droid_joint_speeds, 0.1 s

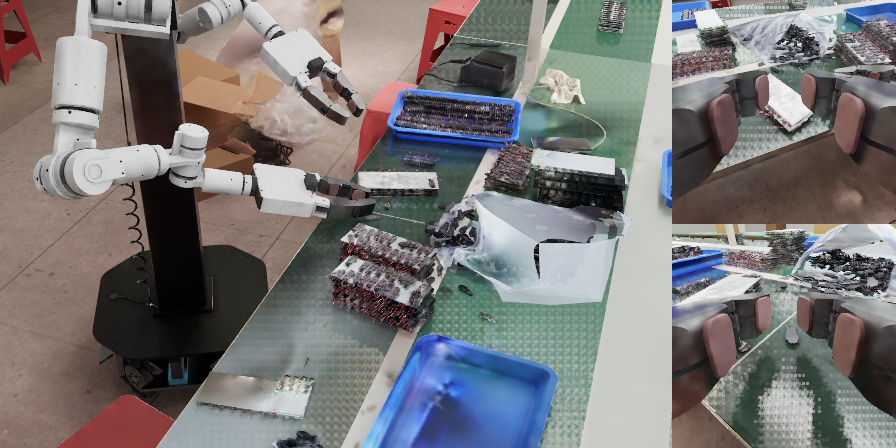R joints 80 -52 -125 -106 -59 33 93, 502 -368 46, 96 8 -28, 7 -100 -4, 37. L joints -80 -101 159 -111 28 56 -13, 491 -158 173, 58 -67 -46, -77 -64 -3, 47. Torso joints 349. Base. Camera 201 -2036 1131, 11 82 -56, 99 -13 0

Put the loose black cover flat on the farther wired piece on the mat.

[0.00, 0.01, -0.11, 0.13, -0.40, 0.02, 0.36, 0.64, 0.00, 0.00, 0.00, 0.00, 0.00, 0.00, 0.00, 0.55, 0.000, 0.000, 0.000, 0.00]
